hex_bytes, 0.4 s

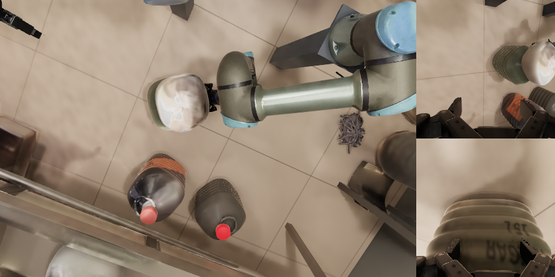R 24 1383 -96, -57 82 -8, 17 2 -98, 88. L -523 894 150, 29 89 -34, 83 -42 -38, 87. Camera 1531, 4 97 -22, 100 -5 0

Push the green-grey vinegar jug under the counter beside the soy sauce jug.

7B48098117FB806801000800800800800800800019
